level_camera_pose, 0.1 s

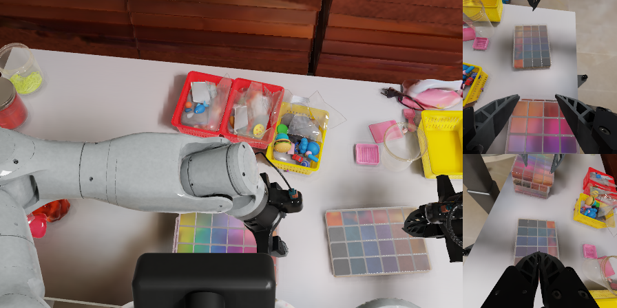R 332 937 346, -51 85 13, -2 -16 99, 0. L 94 934 336, 44 90 -3, -1 -3 -100, 64. Camera 1059, 0 88 47, 100 0 0
R583734336449585513498484599000 L524733334544590497499497400064

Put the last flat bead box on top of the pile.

R597738339450586511495484599000 L539738336533594502506500400063
